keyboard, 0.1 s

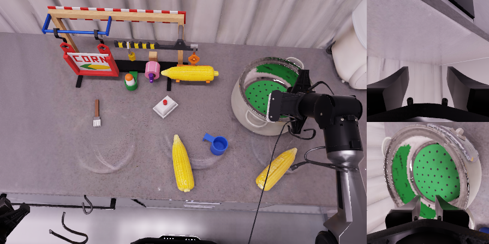R 309 582 330, 2 82 57, -3 57 -82, 23. L -436 601 32, -51 58 64, -79 -1 -62, 52. Camera 772, 2 91 40, 100 -2 0

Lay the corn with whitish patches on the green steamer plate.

R> z3
